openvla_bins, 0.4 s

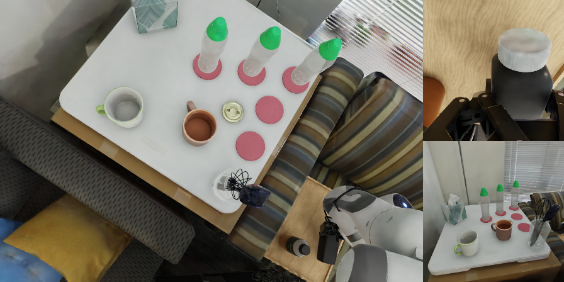R 414 333 1051, -23 48 85, 96 25 12, 53. Camera 852, 14 -17 -97

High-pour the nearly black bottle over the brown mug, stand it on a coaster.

108 91 68 127 110 110 39
